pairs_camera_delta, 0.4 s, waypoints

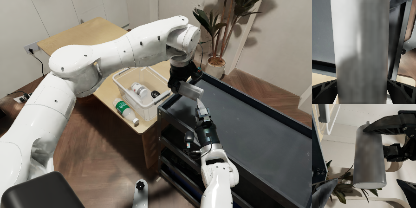R 166 11 726, -14 -84 52, -12 -51 -85, 75. L 98 -72 778, 10 53 84, -57 72 -39, 54. Camera 816, -1 -64 -77

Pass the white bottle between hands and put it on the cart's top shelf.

R: position x=-10 y=-52 z=+28 rotation rx=+0.6 ry=-0.7 rz=-1.3 | L: rotation rx=+0.0 ry=+0.0 rz=-0.1 grip=-14
